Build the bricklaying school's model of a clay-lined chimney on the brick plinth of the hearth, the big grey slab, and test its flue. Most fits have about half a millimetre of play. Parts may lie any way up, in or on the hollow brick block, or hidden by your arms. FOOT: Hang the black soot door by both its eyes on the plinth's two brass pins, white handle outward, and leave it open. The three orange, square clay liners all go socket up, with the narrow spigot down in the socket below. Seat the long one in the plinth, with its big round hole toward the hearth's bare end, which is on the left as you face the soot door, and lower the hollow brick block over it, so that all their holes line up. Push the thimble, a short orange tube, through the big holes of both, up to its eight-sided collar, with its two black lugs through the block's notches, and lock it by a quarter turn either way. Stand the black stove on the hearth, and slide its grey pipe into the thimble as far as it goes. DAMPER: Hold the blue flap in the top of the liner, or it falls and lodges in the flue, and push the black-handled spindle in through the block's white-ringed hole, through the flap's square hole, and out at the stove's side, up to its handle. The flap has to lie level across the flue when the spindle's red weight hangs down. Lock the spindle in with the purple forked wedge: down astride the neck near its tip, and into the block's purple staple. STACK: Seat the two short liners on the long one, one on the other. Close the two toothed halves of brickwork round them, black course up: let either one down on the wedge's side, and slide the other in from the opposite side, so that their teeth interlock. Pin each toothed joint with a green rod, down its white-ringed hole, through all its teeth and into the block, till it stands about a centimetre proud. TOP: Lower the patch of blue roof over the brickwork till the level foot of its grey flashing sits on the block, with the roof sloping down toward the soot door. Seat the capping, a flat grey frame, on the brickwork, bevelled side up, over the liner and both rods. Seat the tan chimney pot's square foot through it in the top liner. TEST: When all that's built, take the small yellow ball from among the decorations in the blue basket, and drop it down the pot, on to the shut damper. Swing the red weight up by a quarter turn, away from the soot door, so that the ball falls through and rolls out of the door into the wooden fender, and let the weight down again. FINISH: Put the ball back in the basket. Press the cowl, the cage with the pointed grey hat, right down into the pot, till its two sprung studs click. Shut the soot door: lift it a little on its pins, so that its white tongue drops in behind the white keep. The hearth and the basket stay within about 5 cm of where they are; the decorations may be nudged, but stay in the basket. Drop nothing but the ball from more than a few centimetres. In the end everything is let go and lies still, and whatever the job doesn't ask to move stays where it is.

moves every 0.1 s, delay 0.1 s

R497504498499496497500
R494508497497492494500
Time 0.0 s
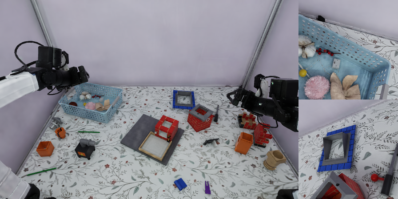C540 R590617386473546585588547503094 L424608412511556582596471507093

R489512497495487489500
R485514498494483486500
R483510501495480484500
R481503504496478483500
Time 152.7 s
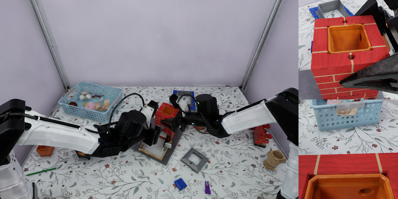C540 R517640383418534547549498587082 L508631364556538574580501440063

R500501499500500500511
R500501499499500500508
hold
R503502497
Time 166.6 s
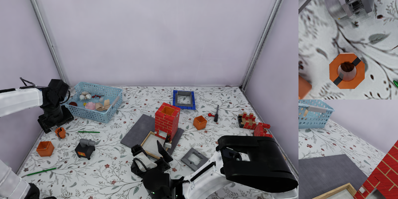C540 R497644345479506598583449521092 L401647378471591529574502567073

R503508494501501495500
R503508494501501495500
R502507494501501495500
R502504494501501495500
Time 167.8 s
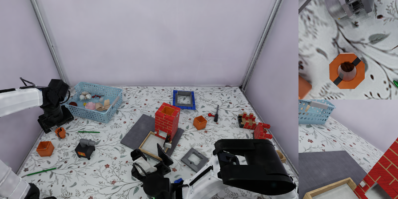C540 R498647343479506598581445521092 L401647378471591529574502567073

hold
hold
hold
hold
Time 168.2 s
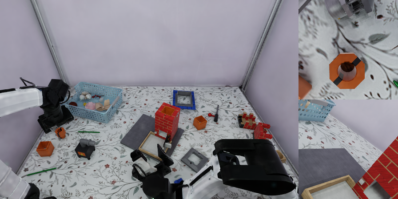C540 R498647343480507598580443520092 L401647378471591529574502567073

R499498501
R499497501
R499497500
R499497500 L499502507502500499500
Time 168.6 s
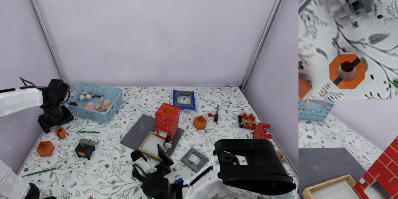C540 R498648343480507598580444520092 L401647378471591529574502567073

R499497500 L498504513505500499500
R499497500 L495513515504499499500
R499497500 L491520515503499500500
R499497500 L489525514
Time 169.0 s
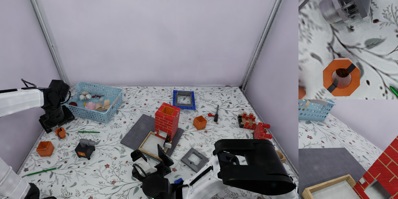C540 R498648343480507598580444520092 L401650380471591531574500568073

R499497501 L489525513
R499497500 L492517512
R499498500 L494512510503501500500
R499497500 L495509508
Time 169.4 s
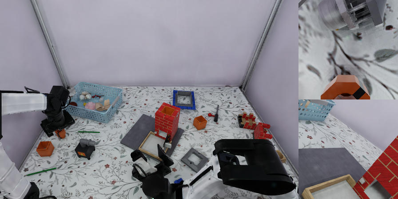C540 R498648343480507598580444520092 L398658382470591529572501569073

R499498500 L496510506501501500500
R499498501 L495510504
R499498500 L496509503499502500500
R499498500 L496508501499502500500
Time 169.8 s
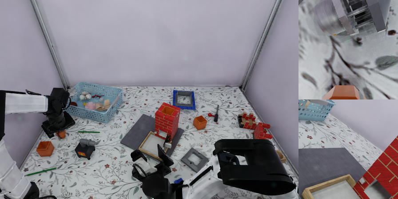C540 R498648343480507598580444520092 L397661383470591530572501570073

R499498500 L496507500498501500500
R499498500 L496508499
R499498500 L497506499
R499498500 L497503500
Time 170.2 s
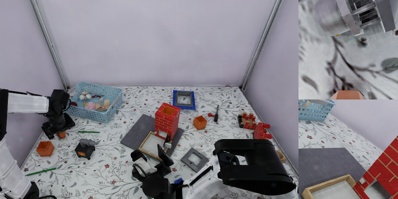C540 R498648343480507598580444520092 L396663382470591528571502570073

R499498500 L498501501
R499498500 L498500502
R499498500 L499500501
R499498500 L498501501
R499498500
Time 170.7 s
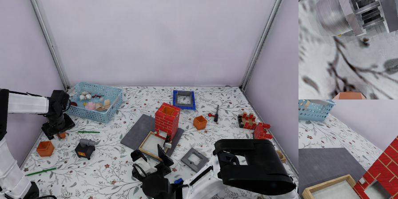C540 R498648343480507598580444520092 L396664382470591528571502570073

R499498500
hold
L502501500
L502500500
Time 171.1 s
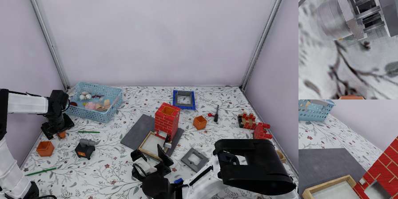C540 R498647343480507598580444520092 L395664383470591528572502569073

hold
L501500500499500499460
L501500500499500499460
L501500500499500499468
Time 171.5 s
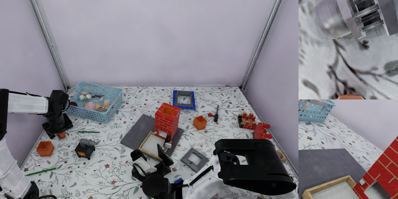C540 R498647343480507598580444520092 L396664383470591528572502569048

L500499500500500500487
L500499500500500500488
L500499500500500500488
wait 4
L500498496498500500490
L500496492496500500490
L501490489494500499490
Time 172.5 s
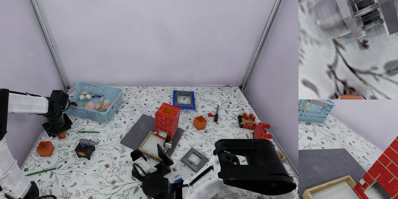C540 R498647343480507598580444520092 L396664382470591528572502569039

L502484488494500498490
L510476490495500495490
L517468494497501491490
L531460499498501485490
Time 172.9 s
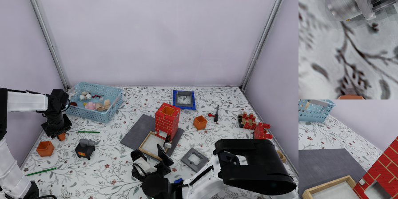C540 R498647343480507598580444520092 L397662379473594520573506568039

L542457501497502480490
L553457503496502476490
L560459503495503474490
L559465501494503474490
